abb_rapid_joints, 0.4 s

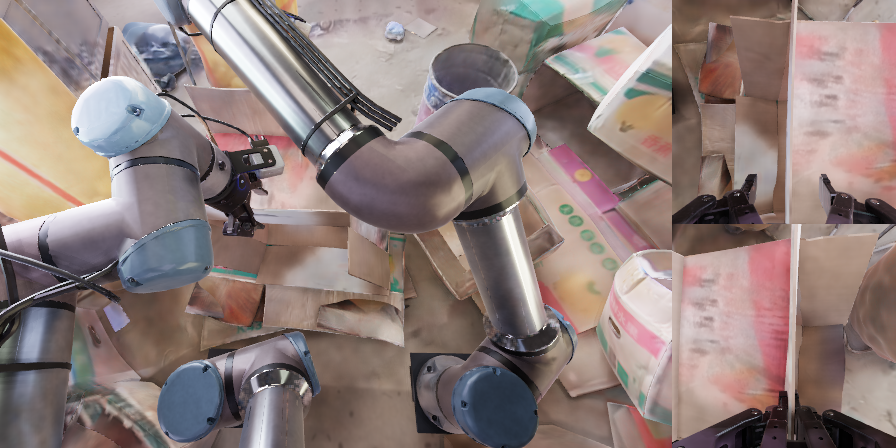R joints -48 -135 -31 -113 94 133, 625 154 479, -17 -6 -98, 98 -2 -17, 5. L joints -72 -55 -126 -80 79 -248, 332 164 463, 21 -14 -97, 97 -5 22, 64. Camera 75 0 941, 43 2 -90, 2 -100 -2
T_ROB_R: MoveAbsJ [-48.4,-135.1,-30.8,-113.4,94.2,132.8], vmax, fine, tool0;
T_ROB_R: g_MoveTo 5.4;
T_ROB_L: MoveAbsJ [-71.9,-54.9,-125.8,-79.9,79.0,-248.1], vmax, fine, tool0;
T_ROB_L: g_MoveTo 63.5;

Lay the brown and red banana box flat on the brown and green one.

T_ROB_R: g_MoveTo 0.0;
T_ROB_L: MoveAbsJ [-73.7,-57.1,-130.5,-72.6,79.3,-249.9], vmax, fine, tool0;
T_ROB_L: g_MoveTo 45.6;
